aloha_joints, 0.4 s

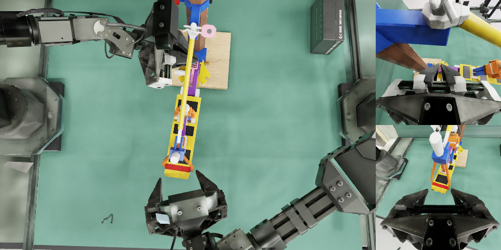R joints 35 47 -43 130 -102 -68, -158 43 157, 76 22 -61, 21 -97 -9, 74. L joints 18 -2 31 127 -19 -115, 95 17 190, -1 -79 -61, -100 2 -1, 2. Camera -154 8 795, 17 3 -98, 1 -100 -3
[0.318, -0.043, 0.545, 2.222, -0.333, -2.015, 0.03, 0.605, 0.813, -0.754, 2.263, -1.772, -1.193, 0.99]

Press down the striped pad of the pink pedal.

[0.326, -0.020, 0.564, 2.148, -0.322, -1.935, 0.02, 0.583, 0.800, -0.677, 2.268, -1.719, -1.163, 1.00]
